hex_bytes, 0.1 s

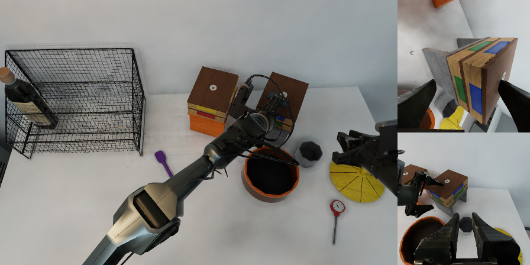R 338 546 306, -13 53 84, 99 0 16, 21. L 201 651 427, 45 66 60, 40 -75 53, 99. Camera 792, 0 87 50, 100 0 0

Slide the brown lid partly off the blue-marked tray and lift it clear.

800800800800800800CB17EE7DE7C7826804811000
